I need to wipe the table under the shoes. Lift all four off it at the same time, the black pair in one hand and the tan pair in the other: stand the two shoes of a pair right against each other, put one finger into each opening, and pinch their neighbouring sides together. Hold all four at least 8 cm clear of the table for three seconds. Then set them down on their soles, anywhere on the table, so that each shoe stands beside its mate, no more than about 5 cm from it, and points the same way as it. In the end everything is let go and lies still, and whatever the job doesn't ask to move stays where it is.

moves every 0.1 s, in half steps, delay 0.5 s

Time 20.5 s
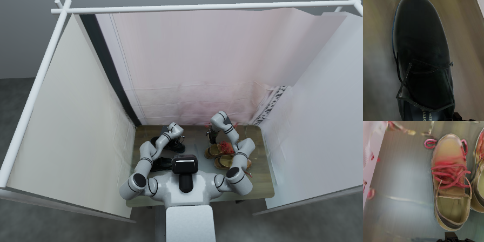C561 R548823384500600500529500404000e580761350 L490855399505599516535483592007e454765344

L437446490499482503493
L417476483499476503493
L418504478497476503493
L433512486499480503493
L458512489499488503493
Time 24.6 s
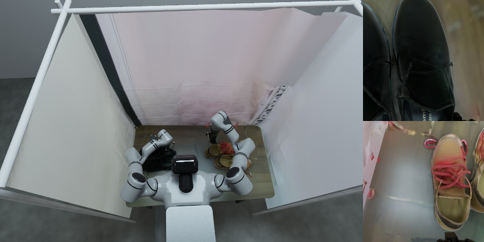C561 R548823384500600500529500404000e580761350 L471855386501599516516485598007e432772336

R500500500500500500516 L499498504502500499531
R500500500500500500505 L499498503502500499518
L496500501500500500508
L496500501
hold
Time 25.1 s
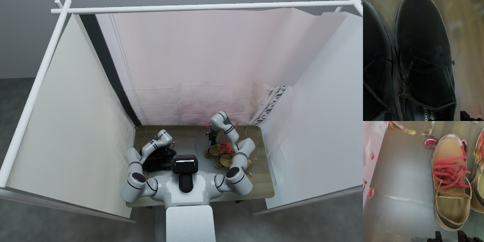C561 R548823384500600499529500404040e580761350 L471855385502599515515485598047e432773336

hold
hold
L501486502
L501472502
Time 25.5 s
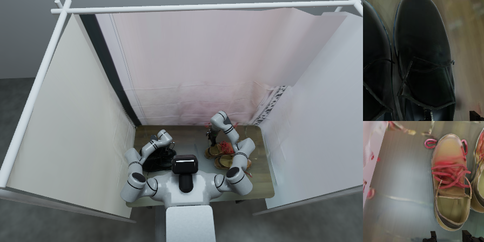C561 R548823384500600499529500404045e580761350 L471855386502599515516485598064e432772336

R508508504500496500500 L499440503
R513516508501494502500e524490496 L498416501
R528534513503492501500e532494489 L501398496499498503500
R539548520502488499500 L504390486496498501500
R535564515502492499500 L518414466490494501500
R526572514502494499500 L524442447484488502500
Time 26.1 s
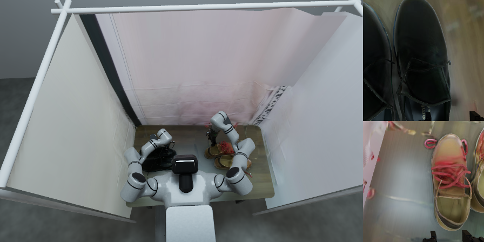C561 R548824385500600500531500405045e581761349 L472848385502599515515485598064e431770338

R514570504 L531470444483492500500
R504564501 L529486449485494501500
R500556500 L520496461489494500500
R499548498 L514498474494496500500e497484510
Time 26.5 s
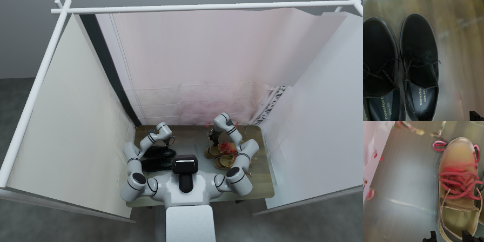C561 R553833388499600501538502408045e585762347 L472828382501599511511489599064e432764344

R500538500 L506500487e488478513
R500530500
R500520500
R500514500
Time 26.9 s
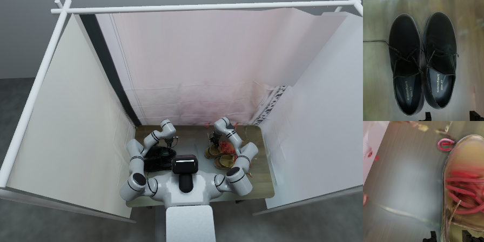C561 R555847389499600501540501408045e584766343 L478824372501600501505499600064e437761346

R502508499
Le493488505
Le493488505
hold
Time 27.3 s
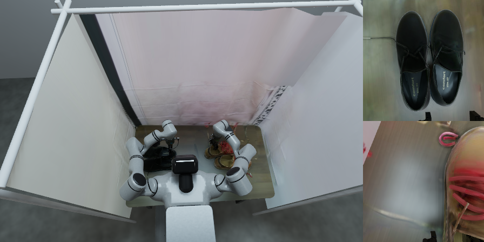C561 R555853389499600501540501408045e583768342 L478824371500600500504500600064e436759348

hold
hold
hold
R500500500500502500460
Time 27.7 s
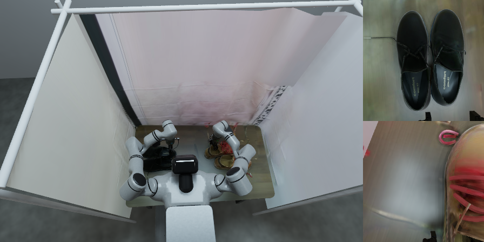C561 R555854388499600501540501408045e583769342 L478824371500600500504500600064e436758348

R499498503502502499460
R498498501502502499469
R500500500500500500488
R502500499500500500488
R502500499500500500488
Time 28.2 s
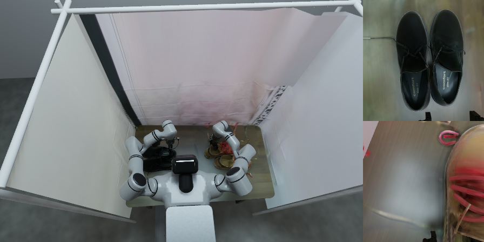C561 R555854389499600501539501408031e583769342 L479824371500600500504500600064e435758348

R503484501
R503468501
R516440509500502500490
R533420514500504500490
